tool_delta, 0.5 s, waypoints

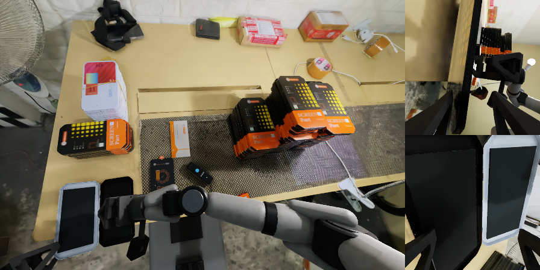R -169 541 -33, -76 64 -10, -63 -77 -10, 84. L -291 532 -115, 73 18 66, 11 -98 13, 42. Camera 583, 13 93 35, 99 -14 0

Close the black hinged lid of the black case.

R500498501501501500501 L489558546500500502501
